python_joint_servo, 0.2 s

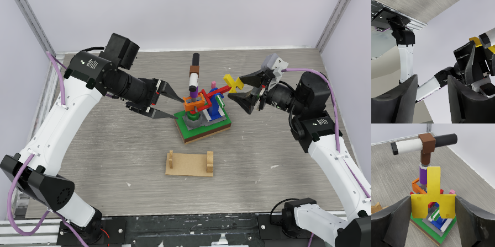R joints 10 60 50 6 -47 -9, 308 -131 319, 55 84 -4, 83 -54 11, 55. L joints -29 90 106 -78 34 -93, 233 39 334, 6 -67 -74, 81 -39 43, 39. Camera -182 16 959, 51 -1 -86, -3 -100 -1
right.servo_j([0.170, 1.051, 0.875, 0.113, -0.816, -0.162])
right.gripper.move(0.055)
left.servo_j([-0.502, 1.570, 1.843, -1.368, 0.592, -1.618])
left.gripper.move(0.039)

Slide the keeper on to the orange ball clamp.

right.servo_j([0.137, 0.864, 0.702, 0.276, -0.917, -0.142])
right.gripper.move(0.045)
